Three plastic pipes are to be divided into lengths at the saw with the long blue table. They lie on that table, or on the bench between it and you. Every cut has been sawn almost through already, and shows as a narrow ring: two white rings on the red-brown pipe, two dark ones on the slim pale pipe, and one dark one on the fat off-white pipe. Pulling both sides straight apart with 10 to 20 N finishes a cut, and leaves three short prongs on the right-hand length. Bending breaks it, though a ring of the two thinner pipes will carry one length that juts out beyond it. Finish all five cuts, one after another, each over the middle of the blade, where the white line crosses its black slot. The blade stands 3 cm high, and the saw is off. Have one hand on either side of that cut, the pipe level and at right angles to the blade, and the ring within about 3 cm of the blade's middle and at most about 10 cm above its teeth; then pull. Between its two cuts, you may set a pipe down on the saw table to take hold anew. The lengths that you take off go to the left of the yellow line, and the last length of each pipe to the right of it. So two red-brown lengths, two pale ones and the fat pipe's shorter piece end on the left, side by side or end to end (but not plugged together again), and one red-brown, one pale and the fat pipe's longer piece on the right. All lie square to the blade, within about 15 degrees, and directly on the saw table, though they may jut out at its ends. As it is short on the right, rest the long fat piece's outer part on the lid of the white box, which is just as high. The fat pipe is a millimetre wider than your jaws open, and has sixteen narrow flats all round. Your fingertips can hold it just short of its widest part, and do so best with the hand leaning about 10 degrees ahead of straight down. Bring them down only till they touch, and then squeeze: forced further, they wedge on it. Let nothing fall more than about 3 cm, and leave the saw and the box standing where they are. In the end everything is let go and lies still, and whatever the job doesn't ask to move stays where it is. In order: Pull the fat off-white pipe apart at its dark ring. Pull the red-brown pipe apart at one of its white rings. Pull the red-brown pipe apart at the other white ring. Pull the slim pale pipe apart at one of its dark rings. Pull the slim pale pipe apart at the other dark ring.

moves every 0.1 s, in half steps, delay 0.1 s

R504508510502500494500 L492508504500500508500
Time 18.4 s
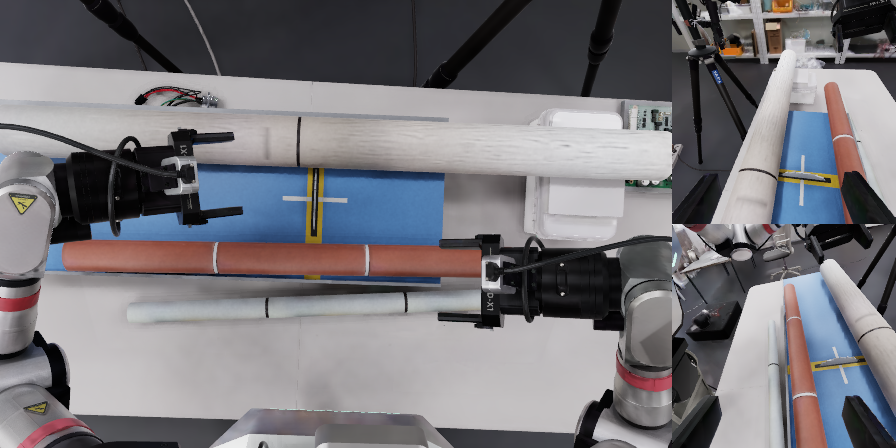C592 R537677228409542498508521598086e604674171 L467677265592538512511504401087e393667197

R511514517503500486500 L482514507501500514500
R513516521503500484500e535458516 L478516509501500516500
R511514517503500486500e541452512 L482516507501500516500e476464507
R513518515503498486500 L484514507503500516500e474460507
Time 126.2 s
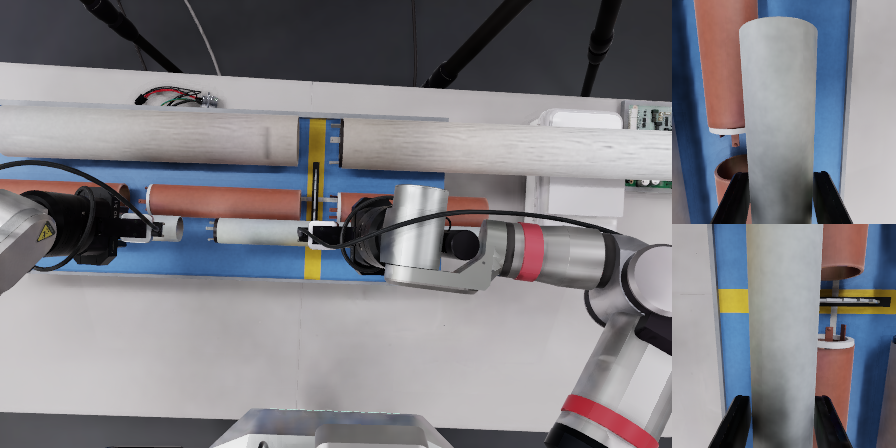C592 R511717242481598498504503600042e585644229 L411717246519598496495497400043e380616201

R474500493 L470502492
R474500493e475490515 L468502492
R474502493e473488515 L470500492
R474500493 L470500492
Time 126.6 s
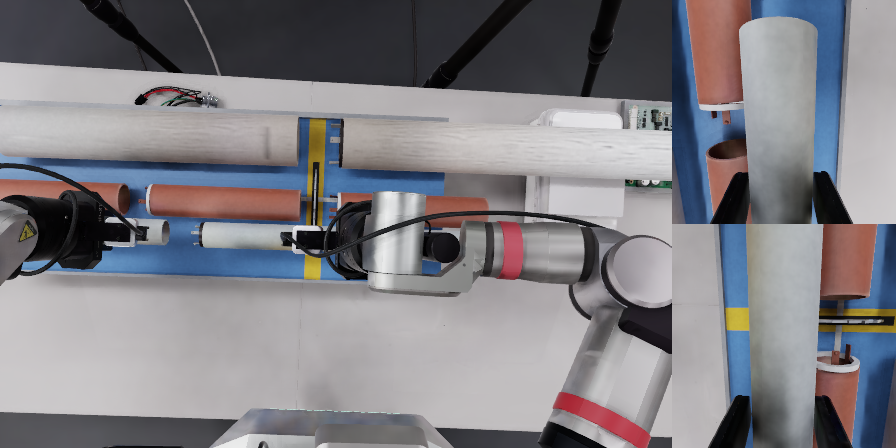C592 R506717240481598498504503600042e580644232 L405717245519598496495497400043e380615199

R478500493 L474502493
R478500495 L474502491
R476502495 L474502491
R474502493 L470500492
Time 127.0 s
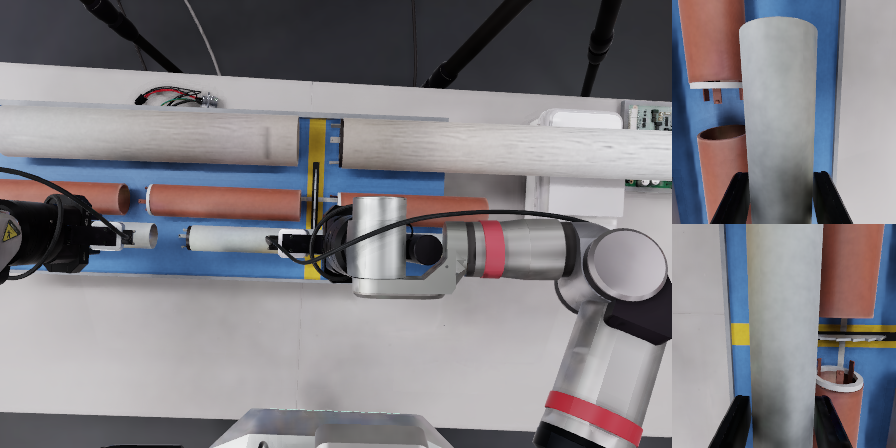C592 R500717239481598498504503600042e575644234 L400717243519598496495497400043e379613198

R474500493e473490511 L470500492
R474500493e473488511 L468502492
R474500493 L470502492
R474502491 L470500492
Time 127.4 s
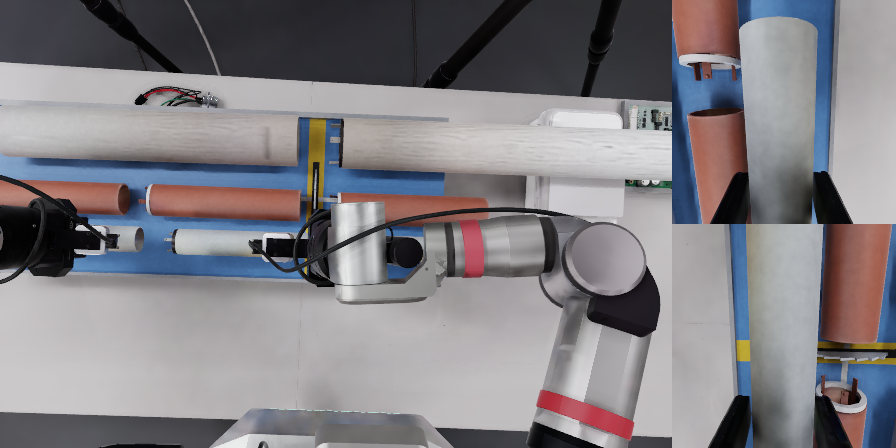C592 R495717237481598498504503600042e570644235 L394717242519598496495497400043e379612196

R478500493 L474500491
R480502495 L474502491
R476504495 L474504491
R474504493e470492508 L470506492
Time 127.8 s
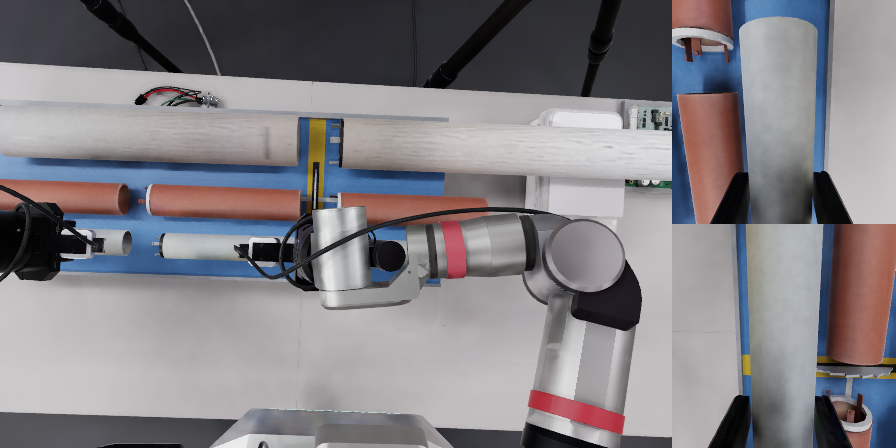C592 R490718236481598498504503600042e565644236 L389717241519598496495497400043e379612196

R474504493e470490508 L470506492
R478510495 L474512491
R478516493 L476516491
R480520495 L480520491
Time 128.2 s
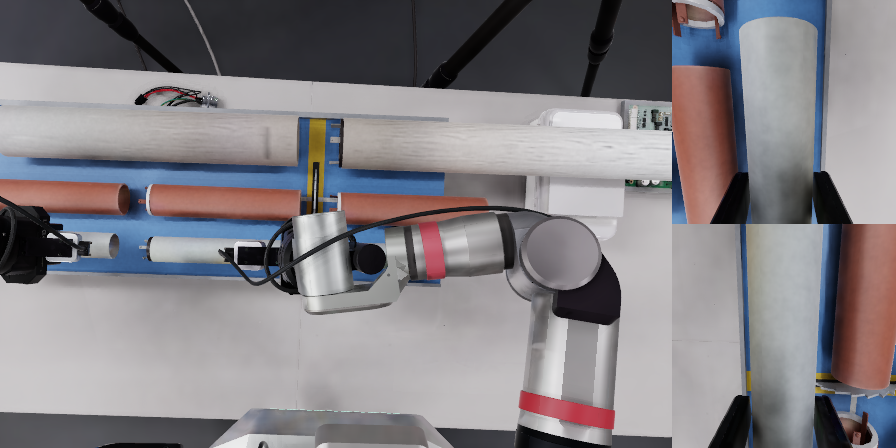C592 R484719235481598498504503600042e559645237 L384719239519598496495497400043e379613196

R486524495 L484524495
R492526496 L490528497
R494526496 L492526496
R496522496 L494522494
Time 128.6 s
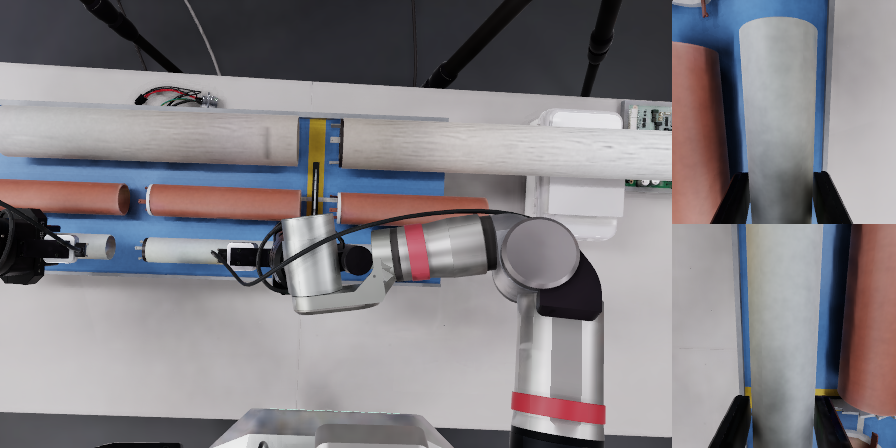C592 R482724234481598498504503600042e556647236 L381724239519598496496497400043e379616197

R498520498 L496520496
R500520498 L500520498
R502520498 L500520498
R502518498 L500518496
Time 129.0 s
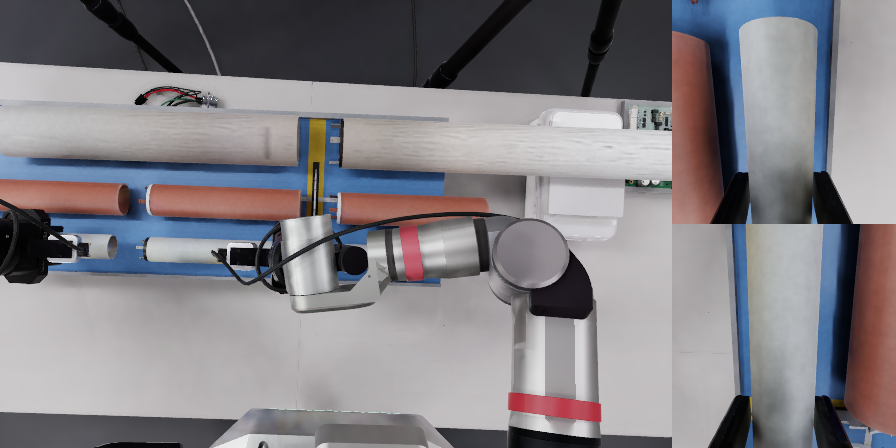C592 R481728234481598498504503600042e555649236 L381727239519598496496497400043e379619197

R500516500 L500516496
R500514498 L500514498
R502514498 L498514498
R502512498 L498512498
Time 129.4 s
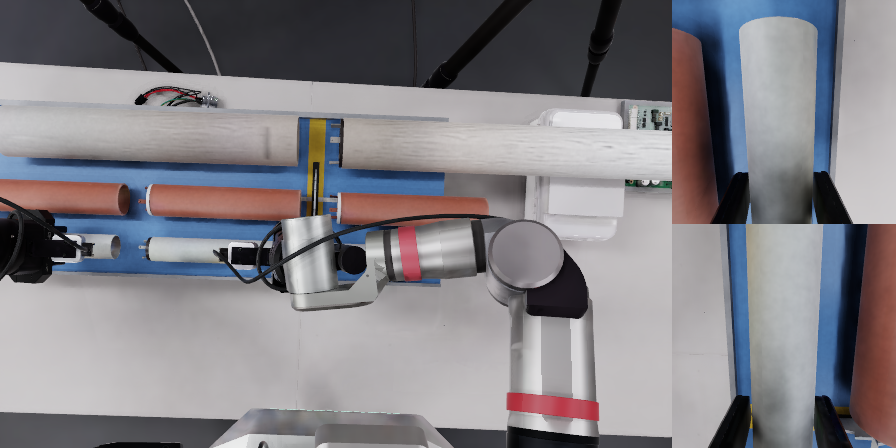C592 R481730234481598498504503600042e555651235 L381730239519598496496497400043e379621198

R502512500 L500512498
R500510500 L500510498
R500508498 L500508498
R500506498 L498508498e498512494
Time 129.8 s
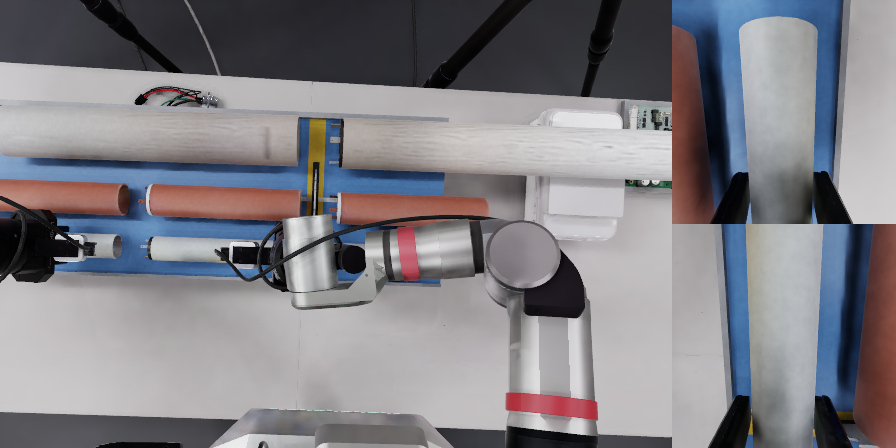C592 R481732234481598498504503600042e554652235 L381732239519598496496497400043e379622198

R502508498 L500508498e498512494
R502508498 L500508496
R502508498 L500508498
R500508500 L500508498
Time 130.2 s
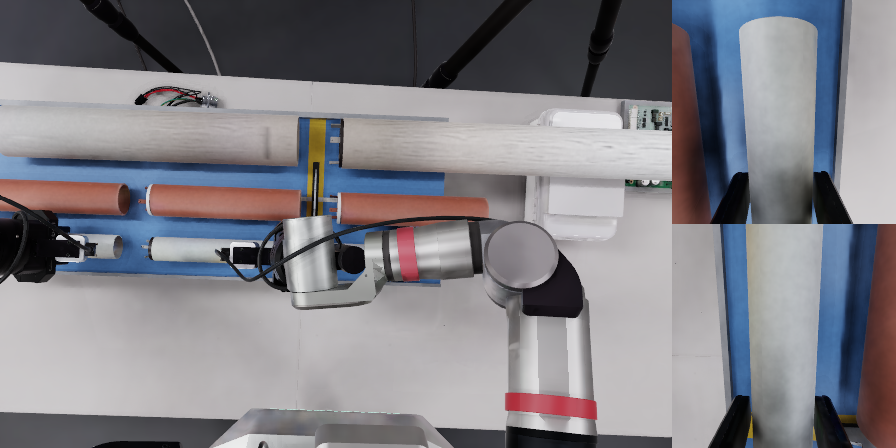C592 R481733234481598498504503600042e554652235 L380733238519598496496496400043e378624198

R502508500 L500508500
R502508498 L500508498
R502508498 L500506498
R500508498 L500508498
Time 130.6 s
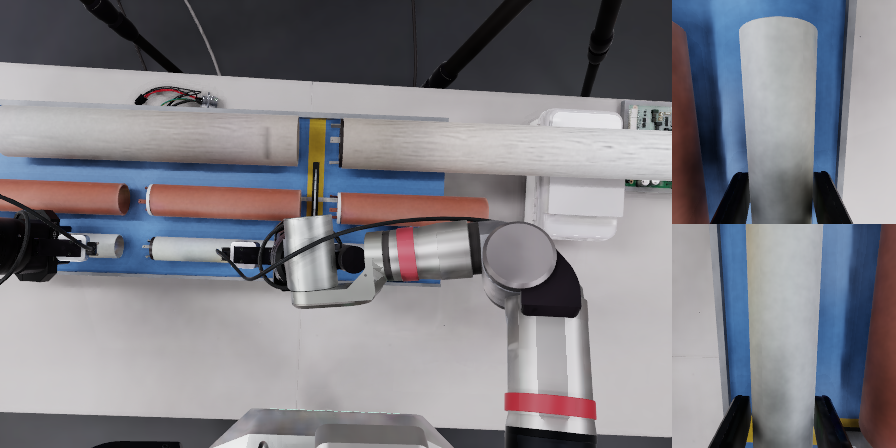C592 R481734234481598498504503600042e554653234 L381734239519598496496497400043e378625198

R500508498 L500508498
R502508500 L500508498
R502506500 L498506498
R502504498500500500518 L500504498500500500518
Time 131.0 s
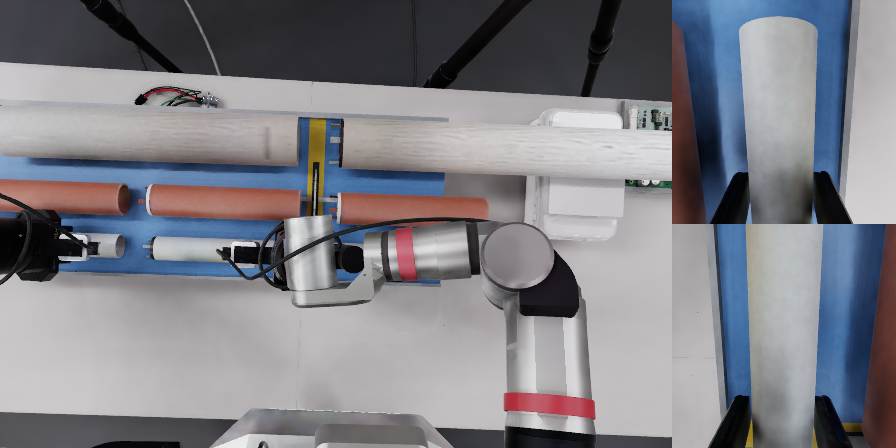C592 R481735234481598498504503600042e554653234 L380735239519598496496497400043e378625198

R502502498500500500518 L500504498500500500518
R502502498500500500515 L500502496500500500515
L502502496
hold
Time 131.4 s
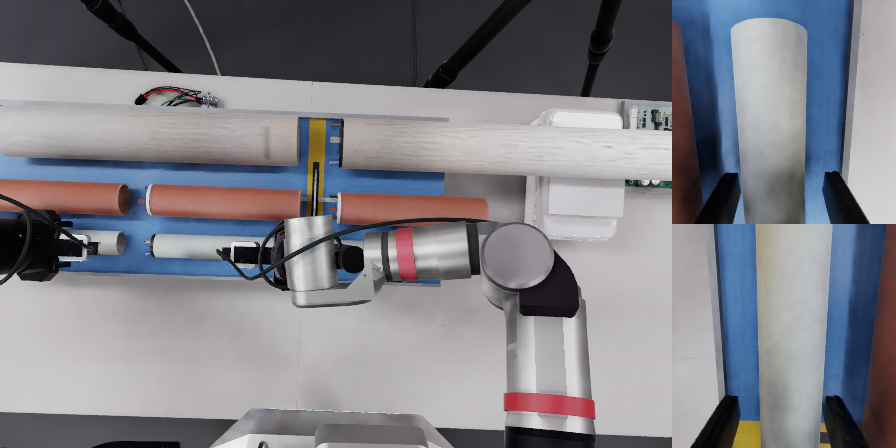C592 R481735234480598498504503600058e554653234 L381735238519598496496497400059e378626198

hold
hold
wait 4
R500492500 L498488500
R500482500 L498476500
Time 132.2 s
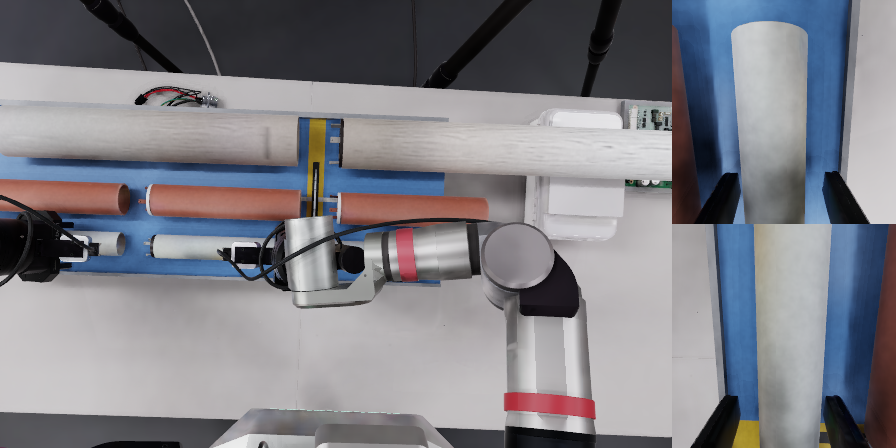C592 R482735233481598498504503600058e554653234 L380735238519598496496497400059e378625198

R498476502 L500470502
R496478502 L502474504
R498476502 L506476504
R500474502 L510474503
